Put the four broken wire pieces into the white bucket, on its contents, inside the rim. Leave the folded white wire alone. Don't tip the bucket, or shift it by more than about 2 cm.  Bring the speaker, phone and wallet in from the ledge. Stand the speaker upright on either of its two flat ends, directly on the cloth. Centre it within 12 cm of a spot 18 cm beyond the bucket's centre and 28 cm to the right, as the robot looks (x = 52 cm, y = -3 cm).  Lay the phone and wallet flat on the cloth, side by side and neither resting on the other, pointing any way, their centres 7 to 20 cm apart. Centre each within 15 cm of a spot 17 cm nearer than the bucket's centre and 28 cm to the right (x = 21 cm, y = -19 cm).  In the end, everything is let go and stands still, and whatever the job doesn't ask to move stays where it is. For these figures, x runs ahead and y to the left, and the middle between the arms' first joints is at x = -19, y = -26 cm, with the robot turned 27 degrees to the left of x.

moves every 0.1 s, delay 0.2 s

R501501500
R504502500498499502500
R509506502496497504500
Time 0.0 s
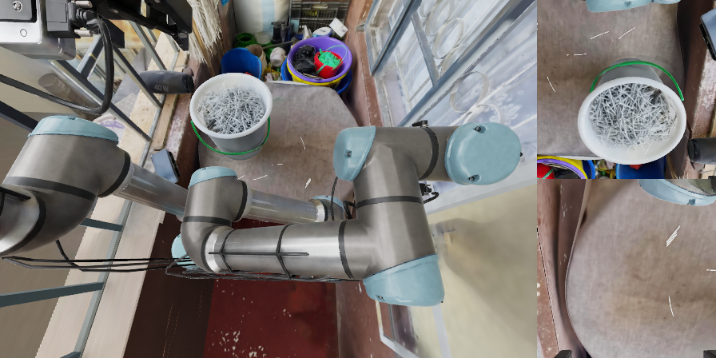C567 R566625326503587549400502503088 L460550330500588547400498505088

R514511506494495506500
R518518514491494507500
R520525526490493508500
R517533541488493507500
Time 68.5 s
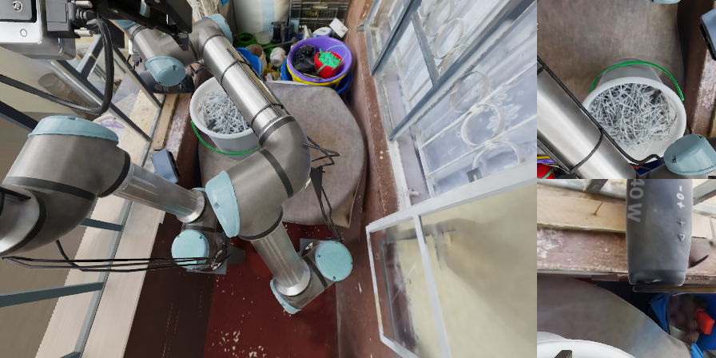C567 R417639417496591542502458591087 L460550330500588547400498505088

R482555548504500501500
R472594578507500501500
R476586571506500501500
R480585567506500501500
R488559544504500500500
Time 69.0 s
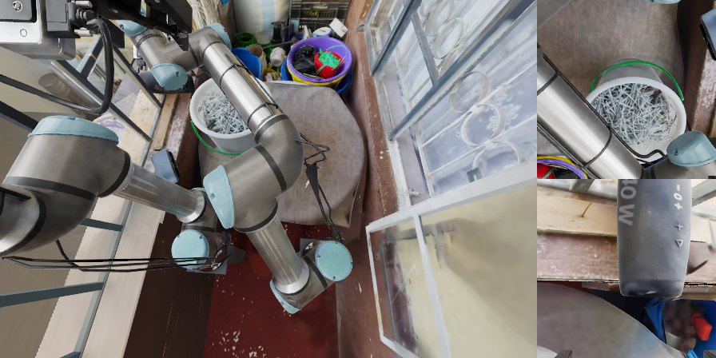C567 R413649426495589544503456590087 L460550330500588547400498505088

R493538528
R497521516
R499510508
R500504505
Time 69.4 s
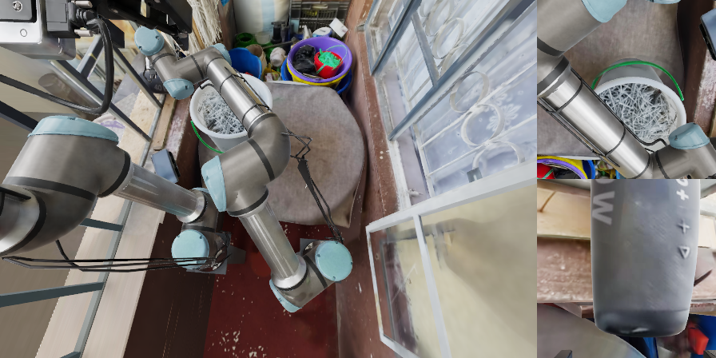C567 R409665438495588548503452588087 L460550330500588547400498505088

R501502503
R501501502
R501500501
hold
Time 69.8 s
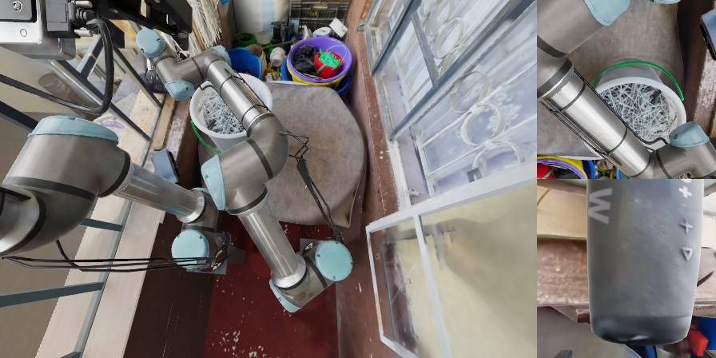C567 R408667440495587548503452588087 L460550330500588547400498505088

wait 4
R499505503500500501500
R497511505500501502500
R495516508500501503500
R494519508500502503500
R494521509500502503500
R494521510
R495520510
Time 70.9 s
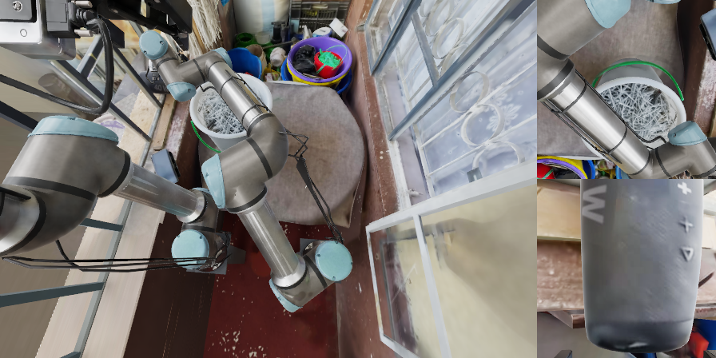C567 R408669441494587549504452587087 L460550330500588547400498505088

R495519510
R495517509
R496515508
R494513507
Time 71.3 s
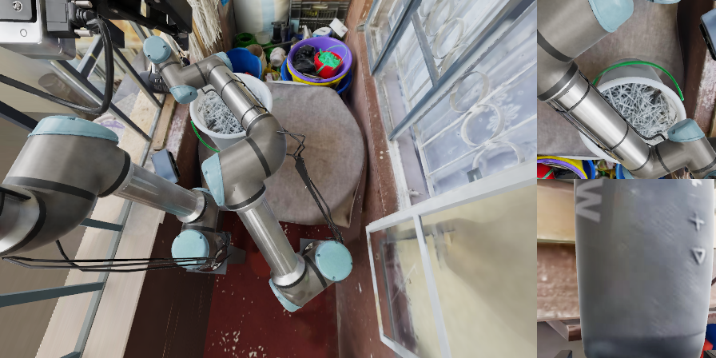C567 R407675444493587549506452587087 L460550330500588547400498505088

R493511506
R492509506
R493507504
R492506503
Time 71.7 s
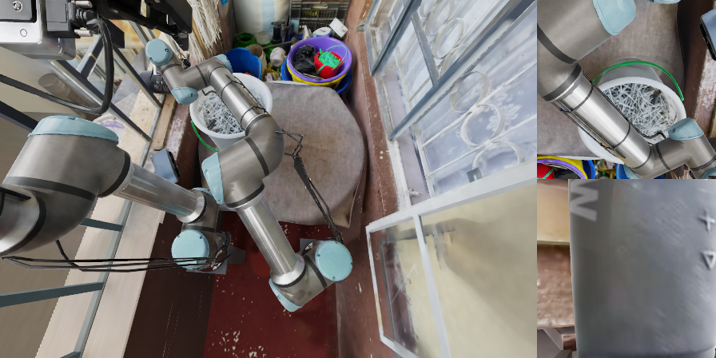C567 R406678445493587549506452587087 L460550330500588547400498505088

R492505502
R491504501
R491504501
R492503501
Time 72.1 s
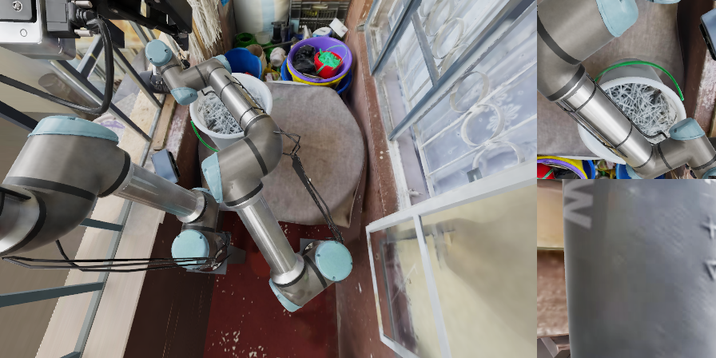C567 R404679447493587549506452587087 L460550330500588547400498505088

R493503500
R493503500
R493502500
R493502500
